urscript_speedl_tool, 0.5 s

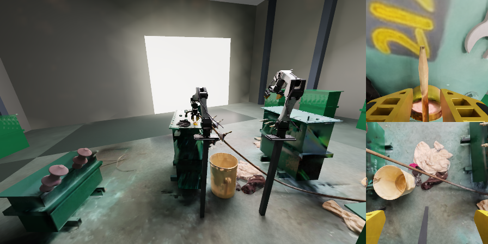R 867 152 1283, 0 89 46, 100 2 -3, 94. L 136 419 1412, 1 100 -8, 99 0 12, 28. Camera 457, 0 30 96, 100 0 0

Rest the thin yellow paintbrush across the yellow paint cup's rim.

speedl(in_tool([0.000, 0.000, 0.000, 0.00, 0.00, 0.00]), a=5) # right
rq_move(0) # right
speedl(in_tool([-0.034, 0.000, -0.129, 0.00, 0.01, 0.00]), a=5) # left
rq_move(77) # left
